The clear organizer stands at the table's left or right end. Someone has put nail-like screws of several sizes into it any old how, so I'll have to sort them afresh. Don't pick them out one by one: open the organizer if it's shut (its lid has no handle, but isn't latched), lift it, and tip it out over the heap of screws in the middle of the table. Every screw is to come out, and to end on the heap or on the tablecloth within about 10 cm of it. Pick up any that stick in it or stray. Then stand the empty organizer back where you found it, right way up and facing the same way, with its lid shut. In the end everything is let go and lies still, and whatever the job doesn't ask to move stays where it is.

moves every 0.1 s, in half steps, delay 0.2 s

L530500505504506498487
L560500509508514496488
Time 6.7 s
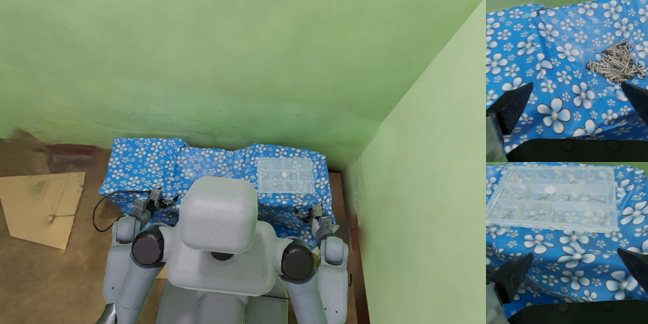C560 R579778352490561578599498515101e565730205 L418780370530557577594498465101e402735222

L566500509508514496491e474494509
L566504507508514496484e471492511
L574506504508516494486
L576508504508514494489
L548504504504508496500
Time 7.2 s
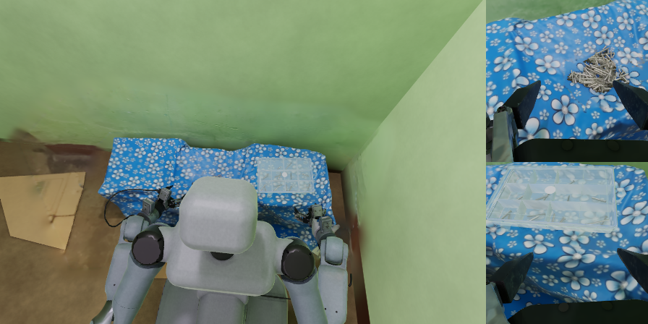C560 R579778352490561578599498515101e565730205 L434780372540550577589498454078e399735224

L550504500504510496486
L562506501508514496487
L574506500510514495490
L548506500504508496500
L550506498504510496486e489510513
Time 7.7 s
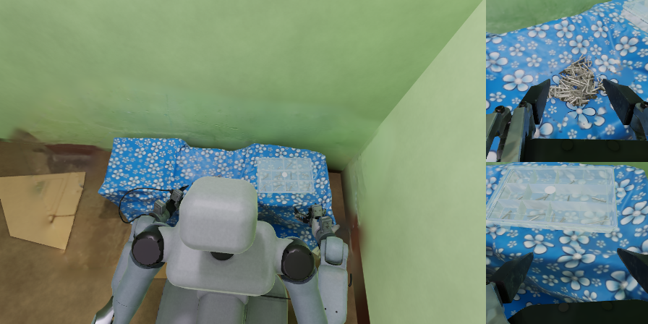C560 R579778352490561578599498515101e565730205 L449781373550543575583499445063e397738227

L562508499508512496487
L574510498508514496491
L548506498504510496500
L548506498506510496486
L562510497508512496486
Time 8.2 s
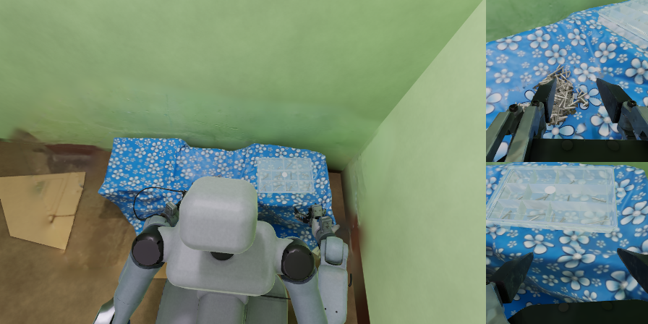C560 R579778352490561578599498515101e565730205 L463782373558538572578500437050e396742231

L574512496508514494490
L548506498506510496500
L548508498506510496485
L562510497508514496485
L574514496508516496490
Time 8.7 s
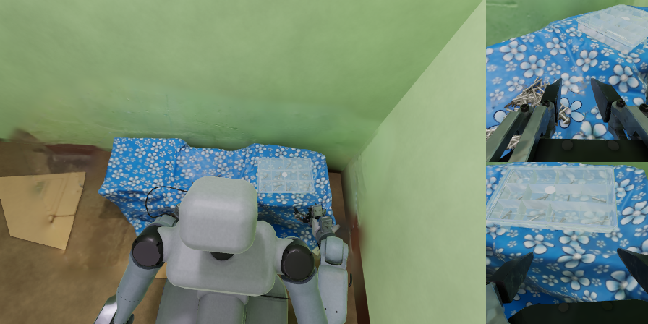C560 R579778352490561578599498515101e565730205 L477784372566531569572503430032e397747236

L548510498504510496500
L550510498506510496486
L562512499508514496486
L576516498508516494490
L548510500506510496500
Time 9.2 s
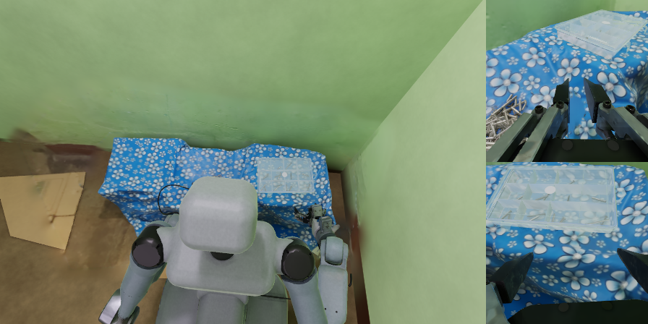C560 R579778352490561578599498515101e565730205 L492787371574525562563506423009e399754242

L548514500508512496494
L558514503510516495494
L562518503508518494500
L546516504508512496500
L538514508504508498500
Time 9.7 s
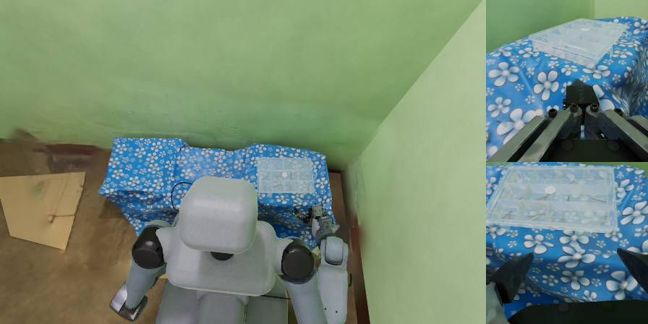C560 R579778352490561578599498515101e565730205 L506790371583517554553510416000e402761251

L534514508502506498500e503516530
L528510507e499512528
L522510505
L518506503502502500500
L514504505
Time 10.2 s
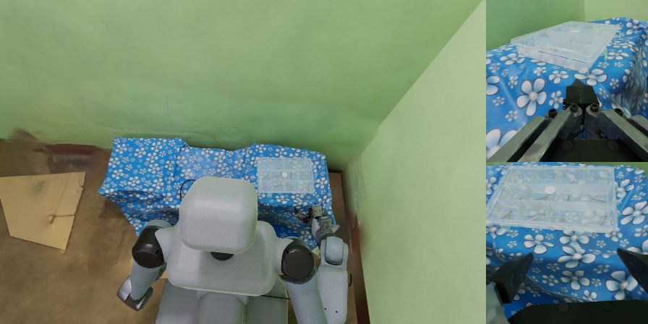C560 R579778352490561578599498515101e565730205 L514792373585514551549511414000e403765258

L512504505502502500500
L512504505e495506520
L514504505500502498500e493504520
L512504503
L506504502
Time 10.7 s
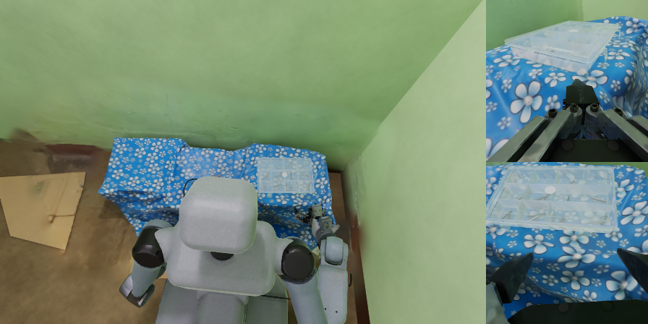C560 R579778352490561578599498515101e565730205 L517793374586514549548512413000e404766261

hold
hold
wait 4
L524496505500500502500
L548494508500498504500
L548494510
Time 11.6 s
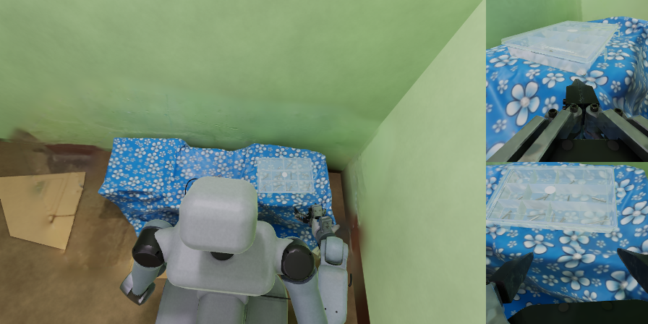C560 R579778352490561578599498515101e565730205 L519794375586514549548512413000e405768263

L534496510
L519504511e493506528
L518506507e487504529
L510498500
L504488496
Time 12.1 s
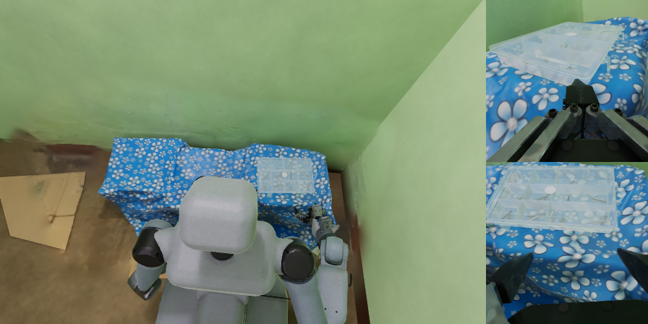C560 R579778352490561578599498515101e565730205 L527793378585514550549513414000e408770267

L500478496
L498472494
L502466494e480494509
L504462496e479496511
L510448496
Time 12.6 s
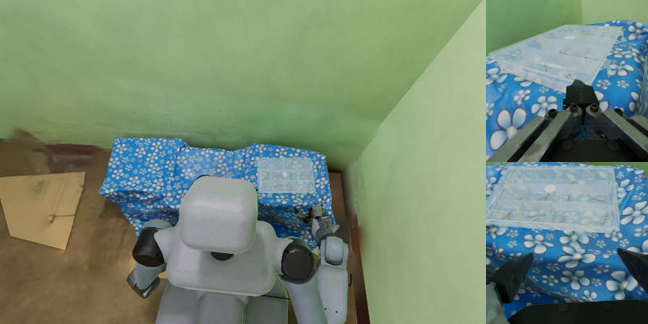C560 R579778352490561578599498515101e565730205 L528789377585515550549512414000e407770269

L512438499
L520420507
L527408513
L531400522
L531404528502500500500e521518563
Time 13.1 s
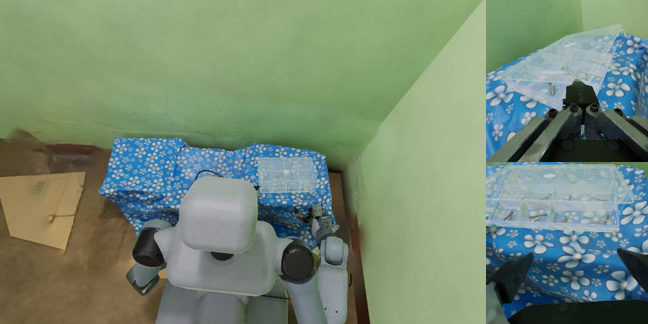C560 R579778352490561578599498515101e565730205 L532774378585516550549512413000e407771274

L528410539e522516581
L528412545
L525422555
L523428561502500502500
L510438573e517494607
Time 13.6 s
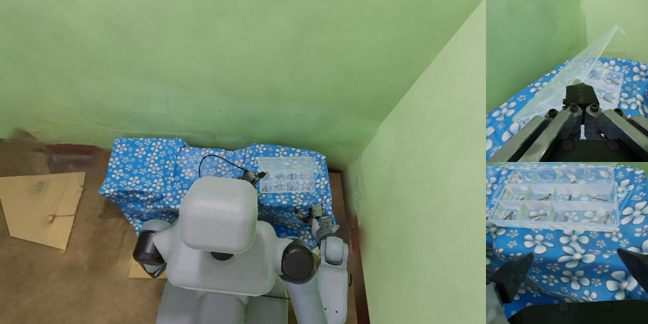C560 R579778352490561578599498515101e565730205 L539754388585516550548512413000e414774291

L502442578e503486608
L496464578
L496474576
L497484560
L497494560498500502500e487476563
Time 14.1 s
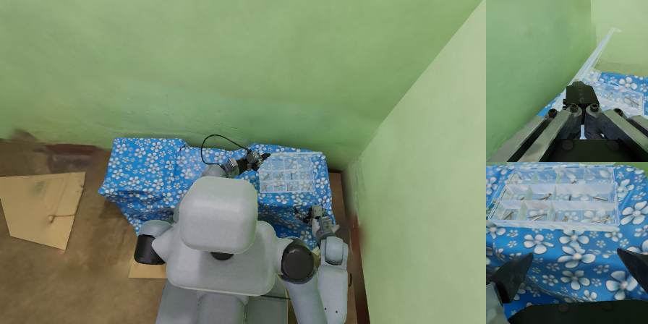C560 R579778352490561578599498515101e565730205 L541742406585517550548514413000e418773312

L499504568e479470569
L495506564
L497514560
L499520564498500502500
L497520556e486476541
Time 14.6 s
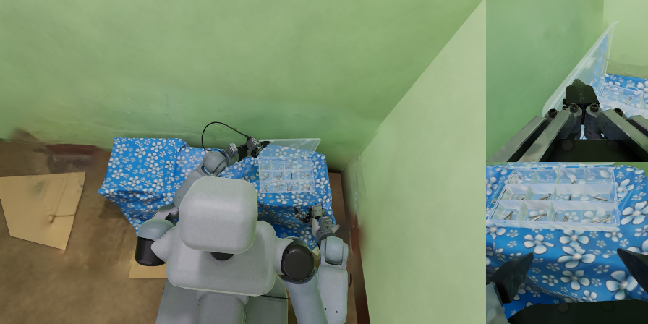C560 R579778352490561578599498515101e565730205 L541741420585517550548513413000e417768326

L495522554e482474541
L497534560500498504500
L498532548
L498532542
L500532540e493482526
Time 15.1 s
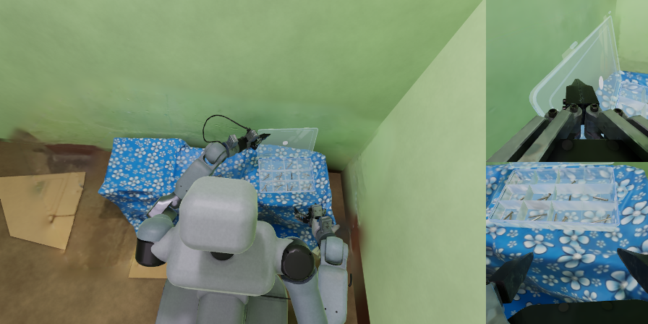C560 R579778352490561578599498515101e565730205 L540747434584519551549513414000e417763334

L498536540e491480526
L497526526
L488508501
L483496487
L481492483
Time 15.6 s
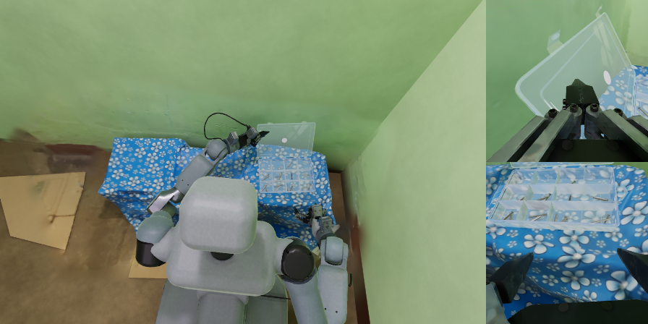C560 R579778352490561578599498515101e565730205 L540752440584519551549513414000e416761338

L485494485
L489496487e476492499
L489498489e476492501
L491496490
L493494490
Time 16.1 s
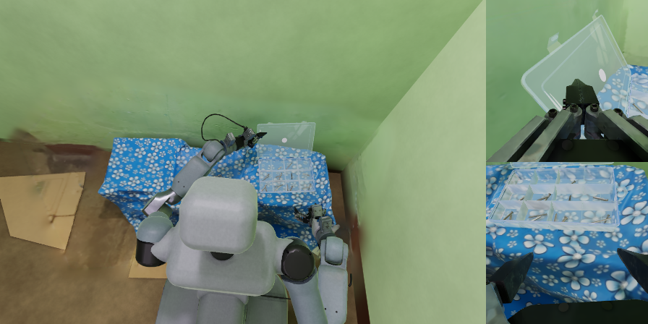C560 R579778352490561578599498515101e565730205 L536751437584519551549513414000e412760336

L491496490
L490498496
L494500498
hold
hold
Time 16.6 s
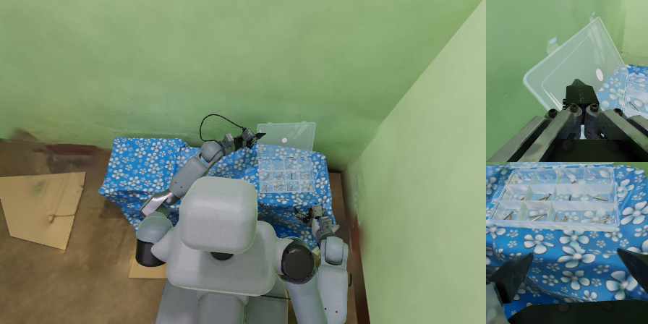C560 R579778352490561578599498515101e565730206 L535750436584519550549513414000e408760335

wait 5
R491498512498500500494 L473496489498498500514
R483496523496502500494 L445492477494498498508
R477490529498500500495 L439490477494496498506
R475488529498500500492e551498521 L439492481496496498500
R475490529496500500493e563494523 L435494481496498498505
R469494524494498498495 L431496485494498498505
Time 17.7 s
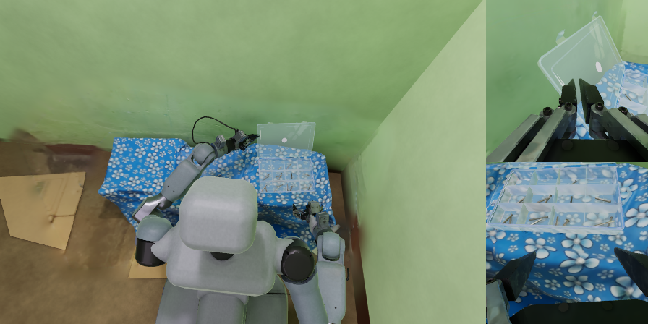C560 R577777357492563577599498512094e570732209 L523749431583520552551509414007e401760329

R469494526494500500492 L431496487494496498509
R466490530496500500493e600468541 L429498486496496498506
R467494528494500498494e612452550 L428500488496498498500e444480465
R465498522492500498491 L428500490496498498505e444474467
R465498522494498500492 L426502492496496498505
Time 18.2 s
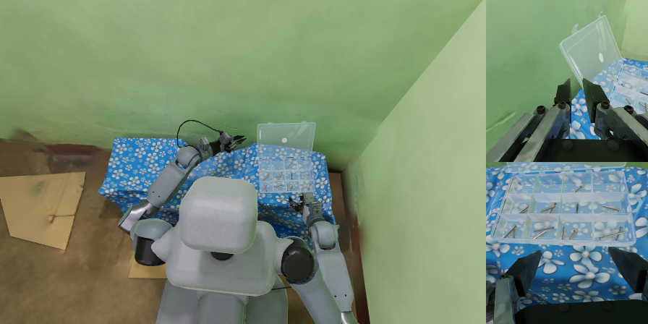C560 R571775364494567574599498510083e589729218 L505748428583521552553503415016e389757320

R467494524494498500494e579474568 L430502493
R469496522494500498491e578474576 L428504494496498498505
R465494524494500498492 L426504496496498498505
R463496522494500500494 L426504496496496498500
R465494524496500498490e550492585 L426506498496496500505
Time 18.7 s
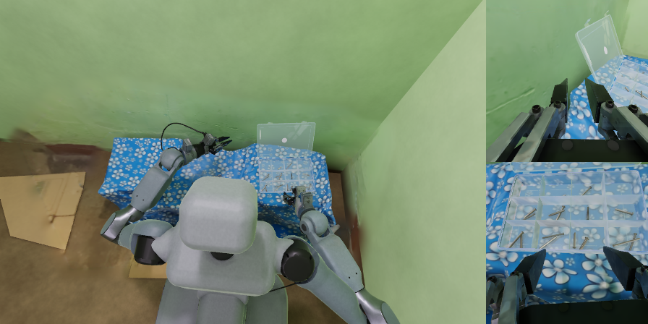C560 R563775369496572569600498509069e608723235 L487749426582521553555499416024e377752311

R465496522494500498491e549486593 L426506496496498500500
R463496522494500500494 L424506498496496498500
R465494524496500500490 L424508500496496498505
R465498524494500500491e514522583 L424508498496496498505
R465498524494500500494e512518587 L424506500
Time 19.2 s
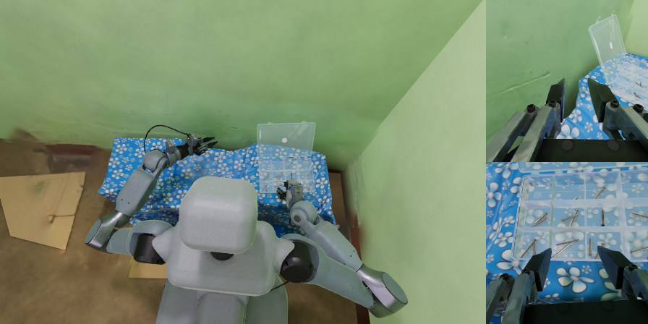C560 R555775374497576565600497507057e617725256 L469750424581522554556495418029e369745303

R471496525494500496490 L424508500496496500505
R467498522494502498491 L422508500494496500500
R463498524496502500493 L422508500
R465500522494502500489e488526576 L422508500496496498505
R465502520492502500491e486522577 L422508500496496498500e491488478
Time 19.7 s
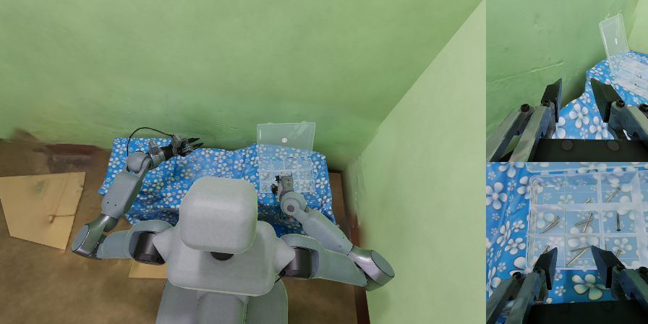C560 R547775379500580560600496505043e616734275 L451750424580523555558492419036e363739296

R467500524494502500494 L424508500496496498500
R465502524494502500494 L422508502
R467504522494502500495e478514571 L420508500496496500500
R467504520494502500500e486498573 L420508500494496500500
R471502523494502498500 L422506498496496498500
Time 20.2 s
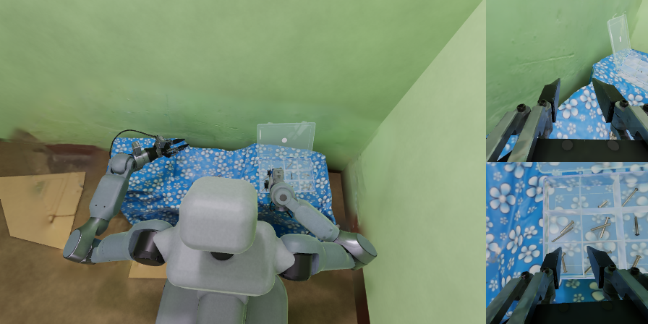C560 R539776384501584554600497503031e611739293 L433752423580523556559487420040e360735292

R467504522492502498500 L424506498496496498500
R475504521494502498500e510436587 L430508499496496498500
R489500517 L452504502
R491502512496500498500 L462504500498498500500
R488504509e498472538 L464502498
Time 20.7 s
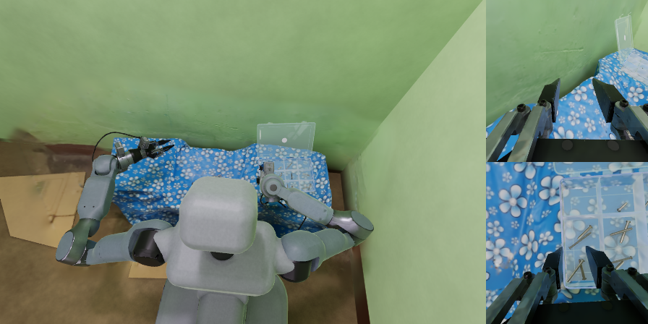C560 R532777388503587550600496502030e610732311 L417753422579523557561484422040e358731290

R489500511498502498500e500470536 L464502498498498500500
R494502508 L470502499
R492502508 L478502499
R494502506498500500500e503470522 L480502499498498500500e502506498
R496502506e507460526 L484502499
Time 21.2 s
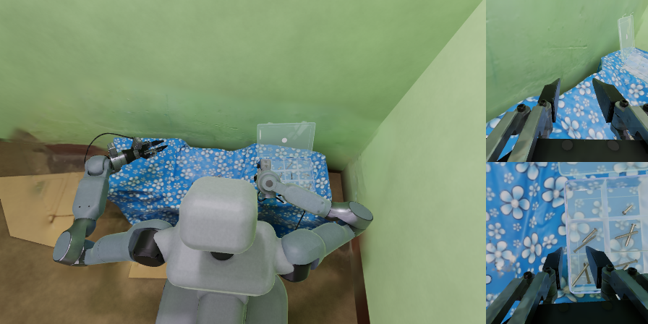C560 R530778390504588547600495501030e610727317 L410753421579524557561483423040e357729289

R502498508 L484502499
R500502504498502498500 L486504499
R498502504e501468522 L484504499
R496500504e505458520 L488502499
R504498504 L492502502
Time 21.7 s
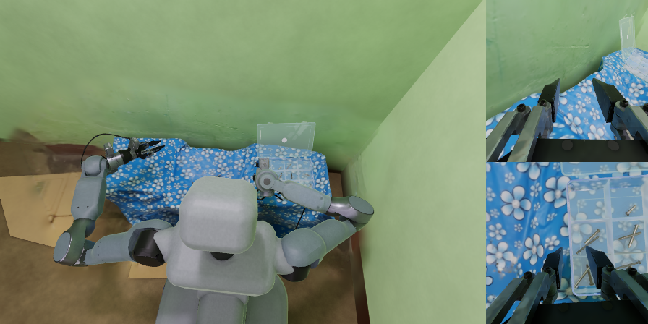C560 R528778390504589546600496501030e610722321 L407753421578524557561482423040e357729289

R504500502
hold
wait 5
R500522508502500502494
R499540514504498504494
R504540506500500502495
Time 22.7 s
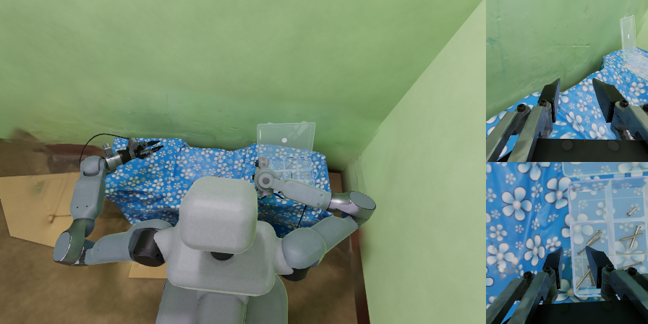C560 R528779392503588548600496501029e611718323 L406753421578524557562482423040e357729290

R504532504498500500494e502488506
R500528510500500500495e499484512
R503524512
R502518508
R498512506
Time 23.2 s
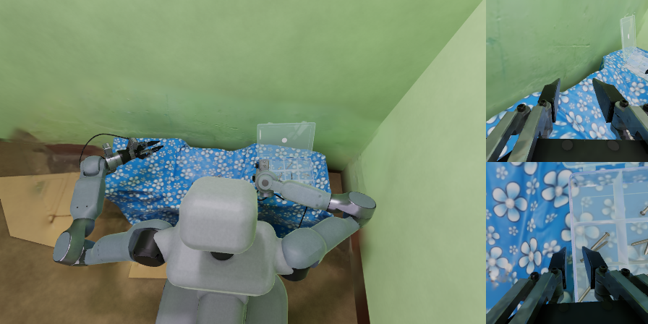C560 R529787394503588548600497501020e611718323 L406753421578524557562482423040e357729290

R496514504
R496514504
R496514504e497488512
R496512504e497486512
R498510506
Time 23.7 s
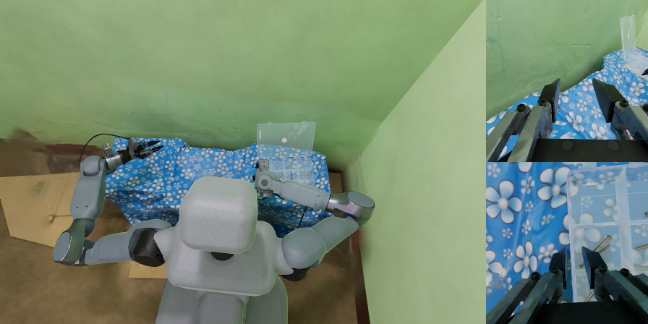C560 R529790396503588548600497500020e611718323 L406753421578524557562482423040e357729290

R496506504500498500479
R496502502500498500479
R496500500500498500488
hold
hold
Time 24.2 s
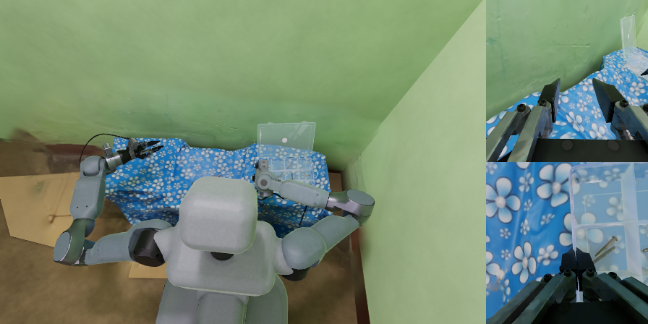C560 R529791397502588547600497501002e611717325 L406753421578524557562482423040e357729290

hold
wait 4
R490468502502500502498
R482438501
R447420509505500512498
R419418518509500520498
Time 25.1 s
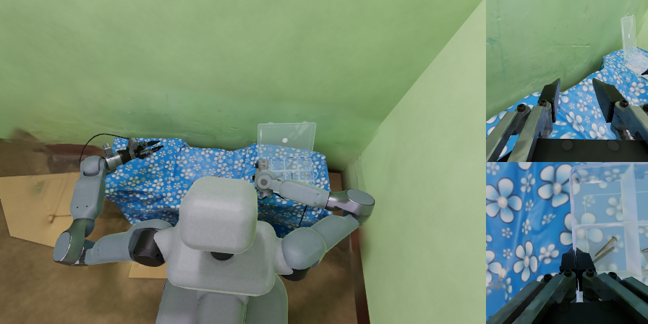C560 R527787396502589546600497501002e610716326 L406753421578524557562482423040e357729290

R407424513509502524498
R409426514511502525498
R409426514511500525498
R409426512509500524498e470488541
R409424512509502524498e466486542
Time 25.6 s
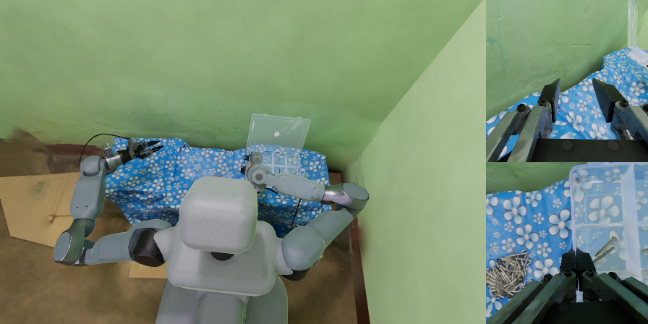C560 R506770399485584553599517500002e604716334 L406753421578524557562482423040e357729290

R411424512509500522498
R409426510509500524498
R411426512511502527498
R411428512511502527498
R409430512509502526498e454498536
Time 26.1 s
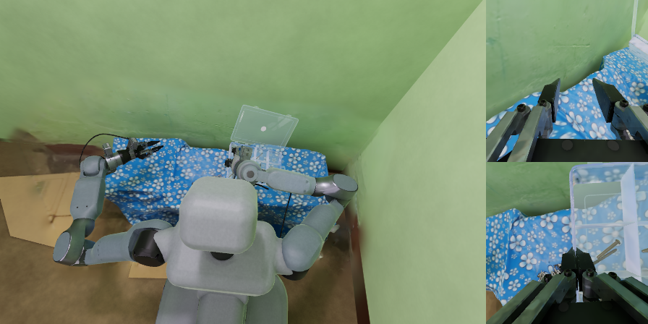C560 R483753401469575558592538501002e595715343 L406753421578524557562482423040e357729290

R419442510507502524498e458496532
R431450509507502520498
R440458507507502518498
R434462507507500520498
R432468507507500522498
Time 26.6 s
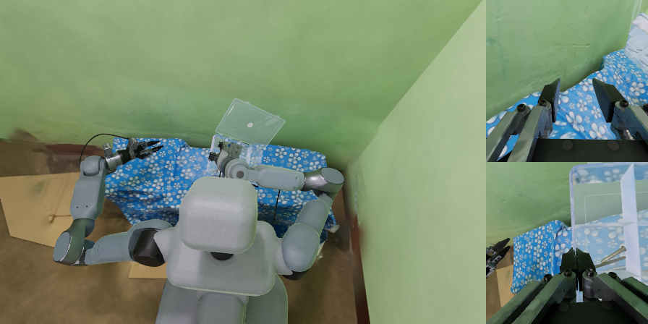C560 R464740402456563563583556502002e584717350 L406753421578524557562482423040e357729290

R432470505507502522498
R434472505507502522498
R432474503505502522498
R440478503505502520498
R458486502503500514498
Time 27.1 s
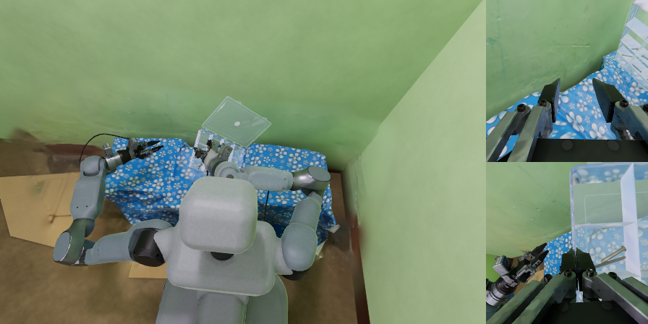C560 R447733404445550567570571505002e574722353 L406753421578524557562482423040e357729290

R468492502503500512498
R470492505503502512498
R468492498504500510498
R474494501502500508498
R480494501502500508498
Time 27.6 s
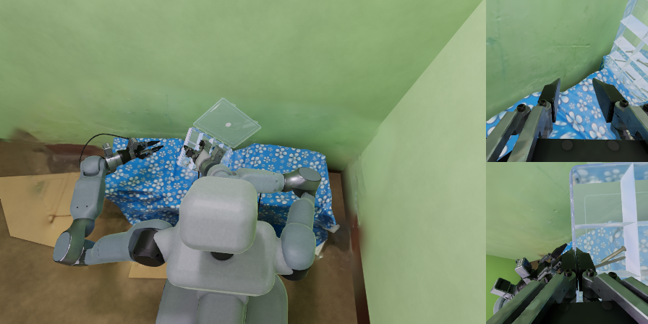C560 R437730404440541569562578507002e567726354 L406753421578524557562482423040e357729290

R484494501502502506498
R486494501502502506498
R486494501502500506498
R488494501
R488494501502500504498
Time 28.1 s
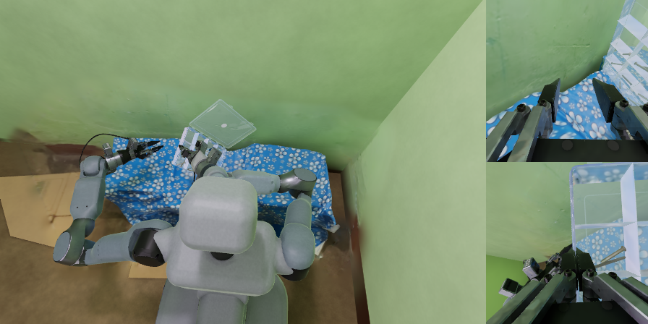C560 R433730404439537570558581508002e564728354 L406753421578524557562482423040e357729290

R490492500
R496496500
R498496500
R500496502
R500496502
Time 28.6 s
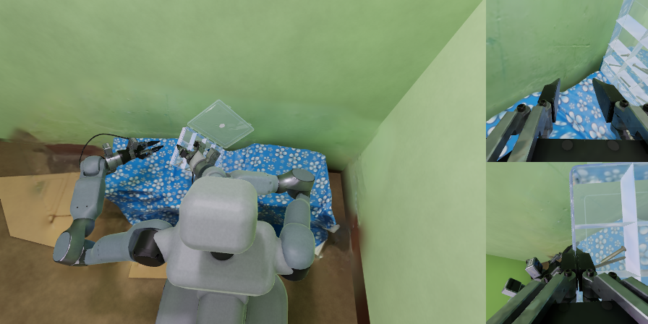C560 R431729404438536570557582508002e565732352 L406753421578524557562482423040e357729290

R500496500
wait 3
R514482491509500516498
R531468482516500531498
R543484472514500533498
R542490468515500531498e548584414
R538496470513500529498e539588406
R537502474509500528498
R535502480509500524498
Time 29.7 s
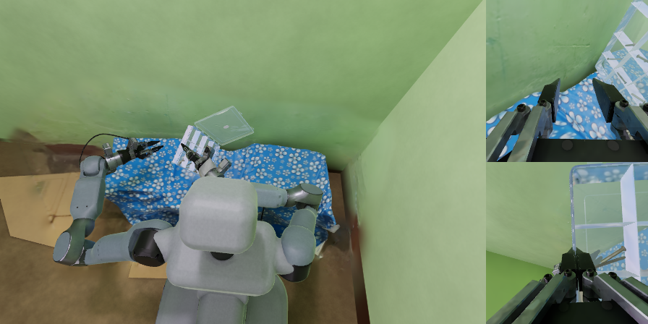C560 R440722399432505573531592523002e574744339 L406753421578524557562482423040e357729290

R533502484511500521498e522554417
R529506483509500518498e512556413
R531514487507500520498
R531514487507500520498
R531514489507502518498
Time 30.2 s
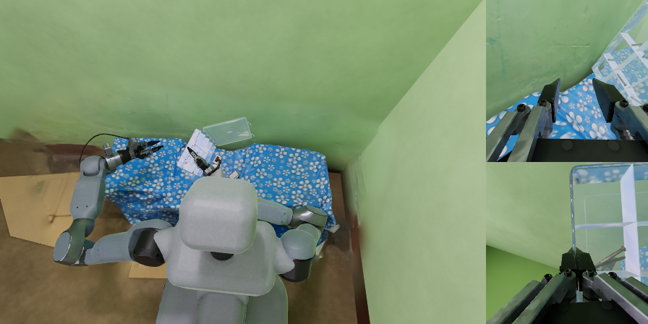C560 R447721394433483572511594533002e579757319 L406753421578524557562482423040e357729290

R529514487507502518498e496536426
R527514487507500518498e490540419
R527516489507502520498
R527514489509502520498
R525514489507500518498
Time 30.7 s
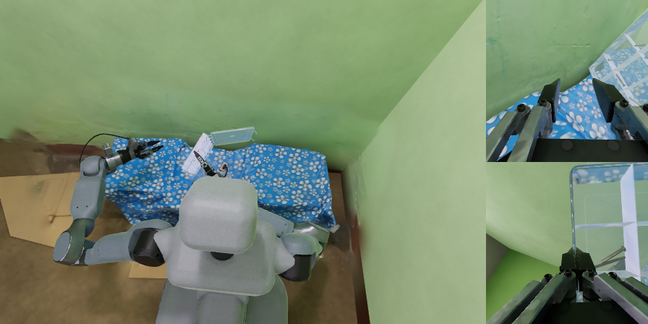C560 R454722391438465570495591542002e580764304 L406753421578524557562482423040e357729290

R525514489507500518498e483522447
R525508487509500518498e477524445
R525508489507502520498
R524506491507500520498
R523504489509500518498
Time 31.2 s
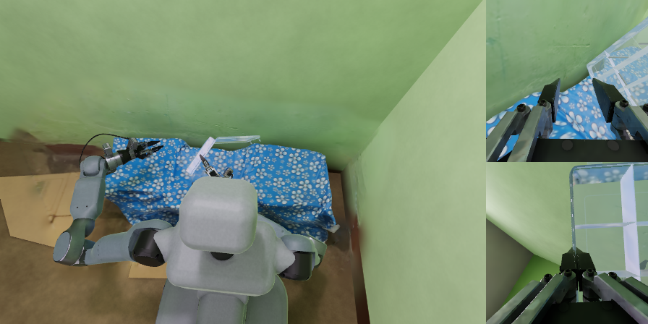C560 R460723387446448566479584550002e576769293 L406753421578524557562482423040e357729290

R521504489509500518498
R519504489509500520498e469514476
R519508489507500520498e467514478
R520512491507500518498
R518512491507500518498
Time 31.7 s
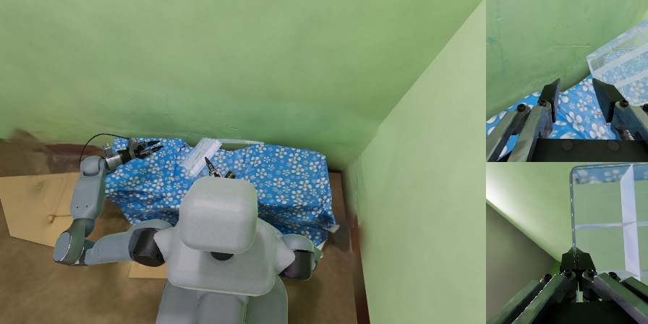C560 R466722383457433560464574557002e570772288 L406753421578525557562482423040e357729290

R514510495507500516498
R510510496505500512498
R510510498504500508498
R508510496502498508498
R508510496504498510498
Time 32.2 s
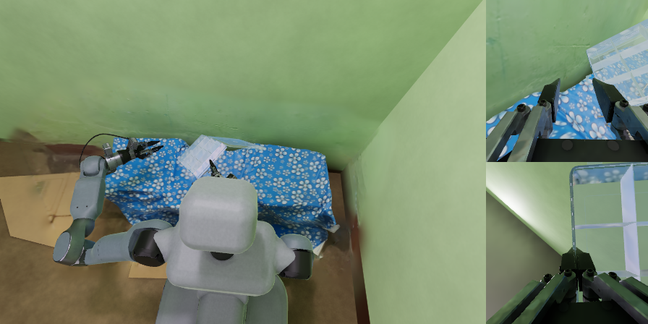C560 R470724381466424555456564562002e564774287 L406753421578525557562482423040e357729290

R508510496504500510498
R506510498502500508498e493500512
R504506500e503498512
R496502498
hold
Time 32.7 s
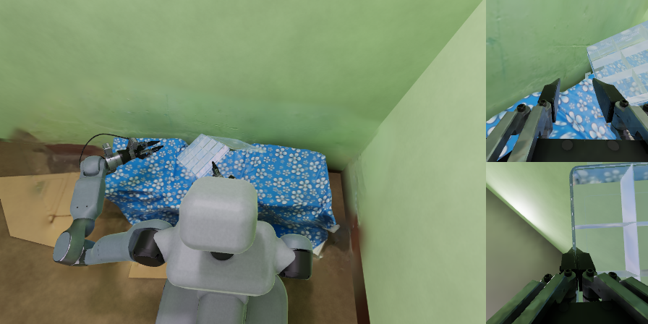C560 R472725381472420553451559564002e562775287 L406753421578525557562482423040e357729290

hold
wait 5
R494482506495500486498
R488466509487502471498
R496452504490502467498
R496452500489500469498
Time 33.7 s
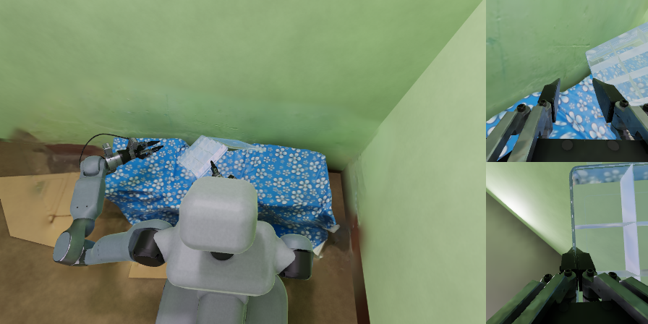C560 R470725383463427558459569560002e568772288 L406753421578525557562482423040e357729290

R500462504490500467498
R500464504490500467498
R502468506490500467498e552472497
R504468504489500469498e544474496
R510474506487502469498
